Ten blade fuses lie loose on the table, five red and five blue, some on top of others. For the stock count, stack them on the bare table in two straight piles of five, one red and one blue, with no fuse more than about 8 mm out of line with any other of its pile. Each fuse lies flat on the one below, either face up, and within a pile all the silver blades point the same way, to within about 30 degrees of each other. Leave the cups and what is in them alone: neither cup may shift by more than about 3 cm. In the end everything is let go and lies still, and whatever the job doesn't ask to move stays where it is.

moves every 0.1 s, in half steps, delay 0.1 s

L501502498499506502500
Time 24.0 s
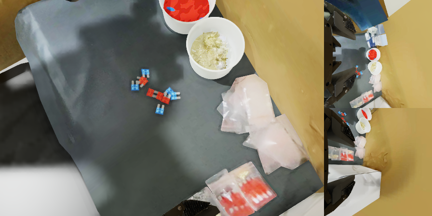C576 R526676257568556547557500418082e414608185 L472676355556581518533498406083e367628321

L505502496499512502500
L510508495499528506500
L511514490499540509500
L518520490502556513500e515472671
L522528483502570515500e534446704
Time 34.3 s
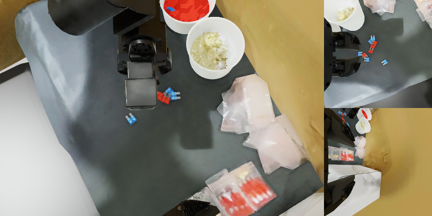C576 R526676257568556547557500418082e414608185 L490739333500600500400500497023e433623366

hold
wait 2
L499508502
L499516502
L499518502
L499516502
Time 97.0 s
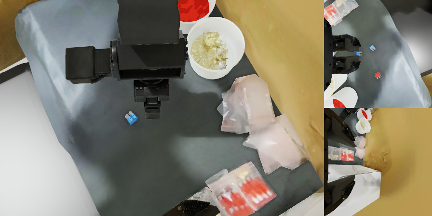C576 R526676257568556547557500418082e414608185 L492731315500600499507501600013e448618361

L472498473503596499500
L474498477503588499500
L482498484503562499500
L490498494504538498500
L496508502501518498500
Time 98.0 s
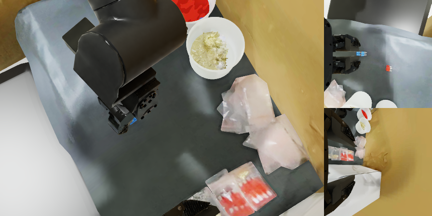C576 R526676257568556547557500418082e414608185 L484734308500600500574500567013e458613355

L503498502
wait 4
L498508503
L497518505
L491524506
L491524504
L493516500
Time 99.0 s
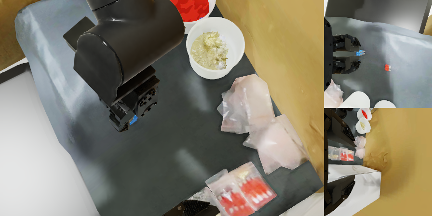C576 R526676257568556547557500418082e414608185 L484737310500600501574500568013e457614355

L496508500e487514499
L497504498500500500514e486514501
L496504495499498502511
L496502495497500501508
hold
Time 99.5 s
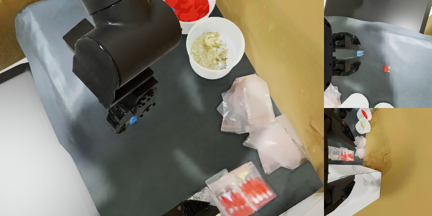C576 R526676257568556547557500418082e414608185 L484738310500600500574500568022e456616354

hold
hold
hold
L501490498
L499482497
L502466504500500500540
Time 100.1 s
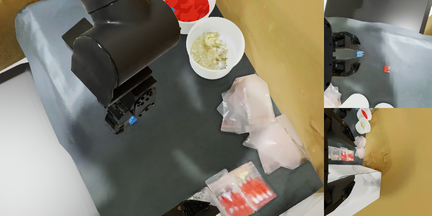C576 R526676257568556547557500418082e414608185 L483737310500600500574500567023e455615356

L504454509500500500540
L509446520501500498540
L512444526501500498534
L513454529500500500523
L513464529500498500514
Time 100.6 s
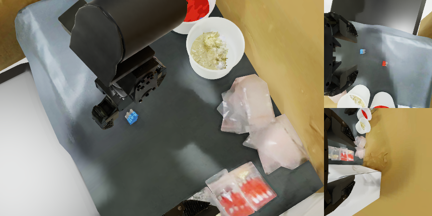C576 R526676257568556547557500418082e414608185 L484726313500600501574500567073e455611362

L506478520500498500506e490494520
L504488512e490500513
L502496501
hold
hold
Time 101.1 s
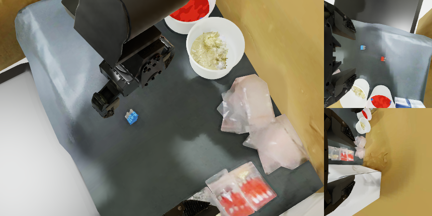C576 R526676257568556547557500418082e414608185 L486722317500600501574500568083e454609365

hold
hold
hold
hold
hold
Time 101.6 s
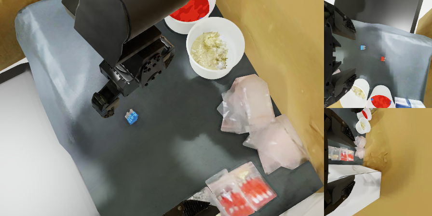C576 R526676257568556547557500418082e414608185 L486722317500600501574500568083e454609365

hold
hold
hold
hold
hold
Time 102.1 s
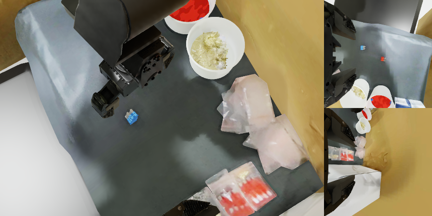C576 R526676257568556547557500418082e414608185 L486722317500600500574500568083e454609366

done
